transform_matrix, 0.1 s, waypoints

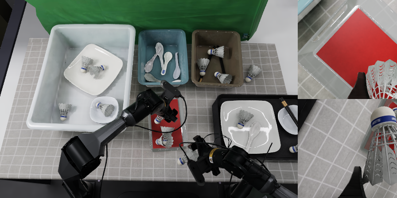R 129 -134 153, 24 36 -90, 78 49 40, 60. L 303 -27 136, 22 -22 -95, -67 -74 2, 60. Camera -16 -5 1016, 38 5 -92, 2 -100 -4
right matrix: -0.583 0.778 0.236 0.129 0.796 0.488 0.357 -0.134 0.163 0.396 -0.904 0.153; gripper: 0.060
left matrix: 0.707 -0.673 0.217 0.303 -0.636 -0.739 -0.223 -0.027 0.310 0.020 -0.951 0.136; gripper: 0.060

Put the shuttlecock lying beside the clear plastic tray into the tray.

right matrix: -0.594 0.767 0.241 0.127 0.793 0.507 0.338 -0.139 0.137 0.392 -0.910 0.154; gripper: 0.058
left matrix: 0.756 -0.644 0.118 0.303 -0.631 -0.765 -0.127 -0.022 0.172 0.022 -0.985 0.076; gripper: 0.059
